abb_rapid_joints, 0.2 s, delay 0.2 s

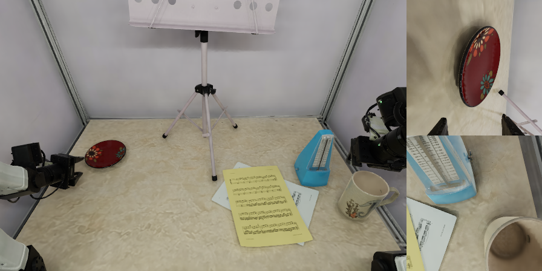R joints 2 59 61 -62 5 12, 249 -406 216, 49 -8 -87, -19 -98 -2, 56. L joints 18 90 30 22 27 -71, 377 439 75, 81 -22 -55, 53 -14 84, 47. Camera -181 6 666, 77 1 -64, 0 -100 -1
T_ROB_R: MoveAbsJ [2.0,59.4,61.2,-62.1,5.1,11.7], vmax, fine, tool0;
T_ROB_R: g_MoveTo 55.8;
T_ROB_L: MoveAbsJ [17.8,90.0,29.9,22.4,27.5,-70.8], vmax, fine, tool0;
T_ROB_L: g_MoveTo 46.8;

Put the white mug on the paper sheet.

T_ROB_R: MoveAbsJ [0.9,57.9,59.9,-65.6,6.3,12.2], vmax, fine, tool0;
T_ROB_R: g_MoveTo 56.1;
T_ROB_L: g_MoveTo 47.2;
